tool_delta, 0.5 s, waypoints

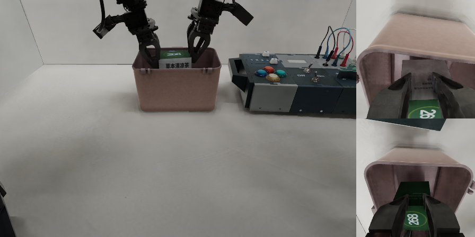R 36 202 550, -22 98 -1, 4 -1 -100, 24. L -62 211 539, 23 97 -2, -11 5 99, 24. Camera 327, -1 59 81, 100 1 0

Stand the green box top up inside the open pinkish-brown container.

R482511535500498496500 L474487525499498507500
